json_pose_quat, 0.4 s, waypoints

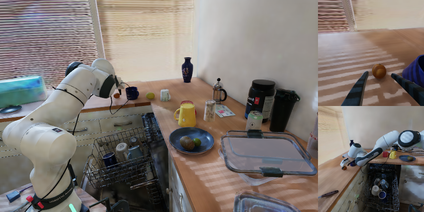R 768 475 45, 54 34 -77, 53 -85 0, 71. Camera -174 -577 517, 76 50 -40, 53 -84 -4
{"arm": {"position": [0.768, 0.475, 0.045], "rotation": [0.095, -0.904, -0.256, -0.328], "gripper": 0.071}}

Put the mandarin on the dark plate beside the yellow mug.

{"arm": {"position": [0.786, 0.486, 0.024], "rotation": [0.095, -0.905, -0.256, -0.325], "gripper": 0.059}}
